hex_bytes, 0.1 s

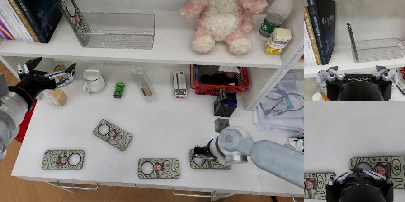R 176 908 240, -24 96 11, 97 25 -7, 0. L -263 494 402, 18 38 91, 98 1 -20, 101. Camera 922, 0 88 48, 100 0 0

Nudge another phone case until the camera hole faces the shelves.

87F7D481C7FB7F780AFFF800800800800800800000
